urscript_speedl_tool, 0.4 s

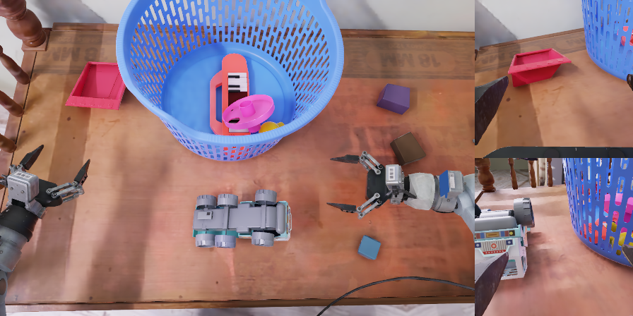R 238 728 226, -96 23 18, 17 -4 98, 101. L -324 696 270, 26 26 93, 96 4 -28, 101. Camera 865, 5 93 36, 100 -5 0

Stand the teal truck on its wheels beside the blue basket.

speedl(in_tool([-0.036, -0.114, 0.040, 0.29, -0.15, 0.11]), a=5) # right
rq_move(0) # right
speedl(in_tool([0.000, 0.000, 0.000, 0.00, 0.00, 0.00]), a=5) # left
rq_move(0) # left
